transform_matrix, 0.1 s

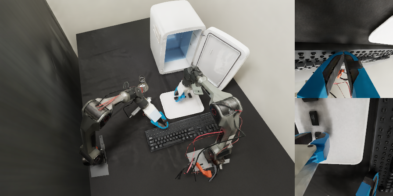R 374 -170 24, 4 2 -100, -99 -15 -4, 30. L 173 -76 31, -40 -56 -73, 64 -74 22, 0. Camera -135 26 955, 48 0 -88, -2 -100 -2
right matrix: 0.146 -0.989 0.038 0.374 -0.989 -0.146 0.018 -0.170 -0.012 -0.040 -0.999 0.024; gripper: 0.030
left matrix: 0.661 0.637 -0.396 0.173 0.379 -0.739 -0.556 -0.076 -0.647 0.217 -0.730 0.031; gripper: 0.000

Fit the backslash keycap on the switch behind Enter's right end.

right matrix: 0.146 -0.989 0.037 0.374 -0.989 -0.146 0.017 -0.170 -0.012 -0.040 -0.999 0.024; gripper: 0.029
left matrix: 0.662 0.637 -0.395 0.172 0.405 -0.747 -0.527 -0.072 -0.630 0.189 -0.753 0.010
